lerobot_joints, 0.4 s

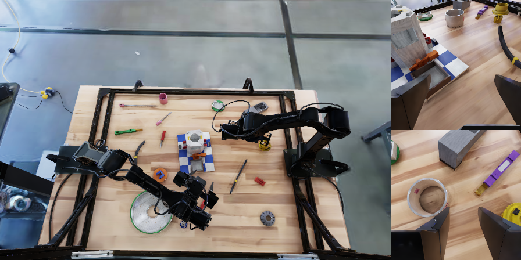R joints -8 94 57 -59 28 102, 115 -223 85, 44 -16 -88, -34 -94 0, 33. L joints -27 139 105 -48 -62 -77, -88 -31 67, 75 -45 -49, -55 -83 -7, 79. Camera -314 6 1024, 42 0 -91, 1 -100 1
{"right_j1.pos": -8.3, "right_j2.pos": 93.6, "right_j3.pos": 57.3, "right_j4.pos": -58.9, "right_j5.pos": 27.6, "right_j6.pos": 102.0, "right_grip.pos": 41, "left_j1.pos": -27.2, "left_j2.pos": 139.1, "left_j3.pos": 104.7, "left_j4.pos": -47.9, "left_j5.pos": -61.7, "left_j6.pos": -77.2, "left_grip.pos": 99}

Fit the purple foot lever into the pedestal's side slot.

{"right_j1.pos": -11.3, "right_j2.pos": 96.2, "right_j3.pos": 58.2, "right_j4.pos": -61.3, "right_j5.pos": 26.8, "right_j6.pos": 110.4, "right_grip.pos": 42, "left_j1.pos": -27.2, "left_j2.pos": 139.1, "left_j3.pos": 104.7, "left_j4.pos": -47.9, "left_j5.pos": -61.7, "left_j6.pos": -77.2, "left_grip.pos": 100}
